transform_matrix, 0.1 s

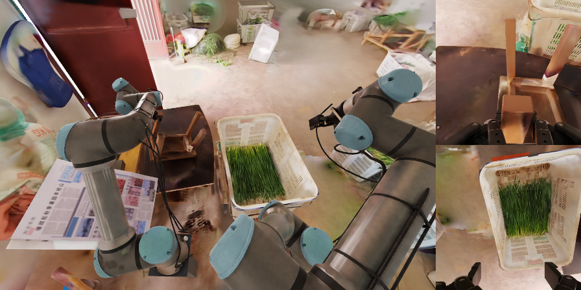R 373 -335 1097, 47 0 -88, -1 100 -1, 88. L 748 468 816, 21 -37 -90, -91 -42 -4, 39. Camera -128 60 1582, 64 2 -77, 2 -100 -1
right matrix: -0.881 -0.005 0.474 0.373 -0.007 1.000 -0.003 -0.335 -0.474 -0.006 -0.881 1.097; gripper: 0.088
left matrix: 0.363 -0.908 0.209 0.748 -0.828 -0.418 -0.374 0.468 0.427 -0.037 -0.904 0.816; gripper: 0.039

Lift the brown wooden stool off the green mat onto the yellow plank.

left matrix: 0.315 -0.929 0.196 0.742 -0.827 -0.370 -0.423 0.478 0.466 -0.029 -0.885 0.797; gripper: 0.000
